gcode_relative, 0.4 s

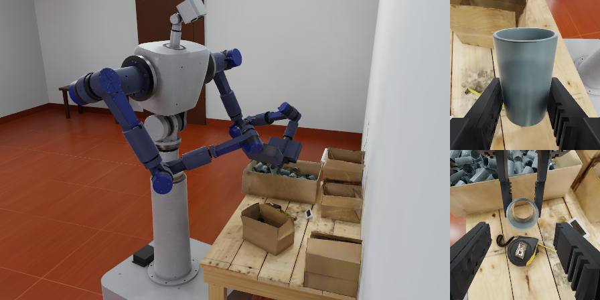R 379 185 251, 0 71 -71, 100 0 0, 41. L 377 240 201, 0 -72 -69, -100 -1 1, 27. Base. Head 17 63. Camera 1071 -1252 893, -51 79 -34, 84 54 0

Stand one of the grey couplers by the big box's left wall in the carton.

T1 G91 G1 X1.8 Y24.0 Z-21.0 A0.0 B-0.1 C-0.5 S39.9
T2 G91 G1 X0.0 Y0.0 Z0.0 A0.0 B0.0 C0.0 S22.9
